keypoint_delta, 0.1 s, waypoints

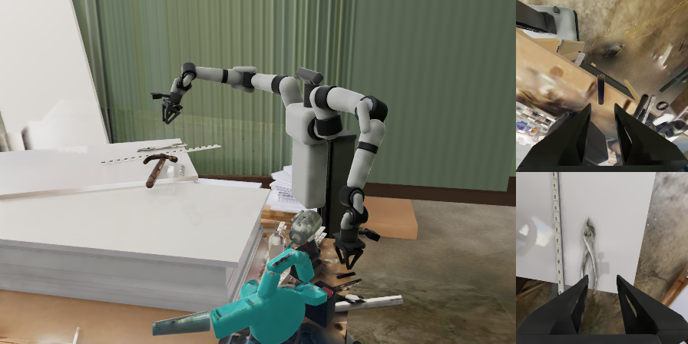R -422 540 2171, -39 90 -18, -45 -1 90, 44. L 290 825 1385, -2 100 0, 38 0 -93, 36. Camera 880, 0 34 94, 100 0 0

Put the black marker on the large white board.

R498498500506502495501502503 L502522502502500496498500504
